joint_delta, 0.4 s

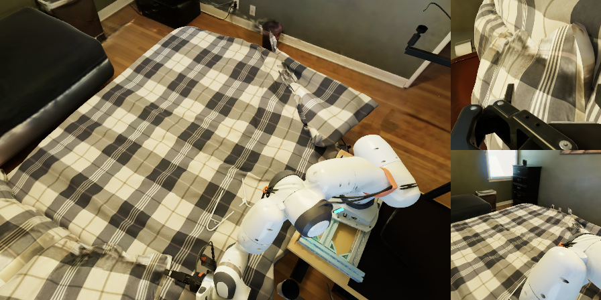R joints 51 74 20 -77 -135 116 54, 452 671 82, 91 31 -28, -27 -7 -96, 88. Camera 228 586 1203, 29 -41 -86, -81 -58 0

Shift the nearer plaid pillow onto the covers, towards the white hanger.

R507526503531524490473501
